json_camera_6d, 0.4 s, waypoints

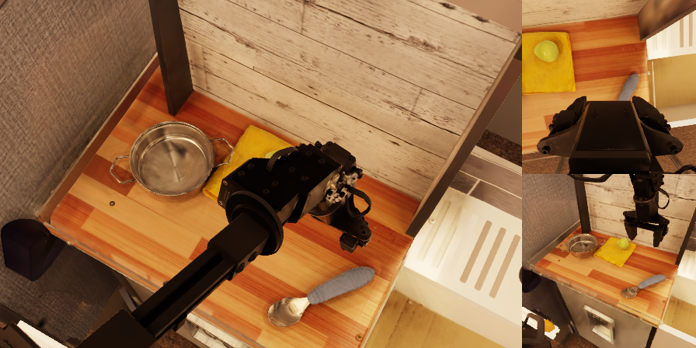R 64 47 675, 15 30 94, 80 51 -30, 51. Camera 769, 0 -39 -92
{"arm": {"position": [0.064, 0.047, 0.675], "rotation": [0.574, -0.801, 0.167, 0.805, 0.515, -0.296], "gripper": 0.051}}

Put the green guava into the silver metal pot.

{"arm": {"position": [0.029, -0.028, 0.765], "rotation": [0.128, -0.949, 0.287, 0.991, 0.113, -0.067], "gripper": 0.051}}
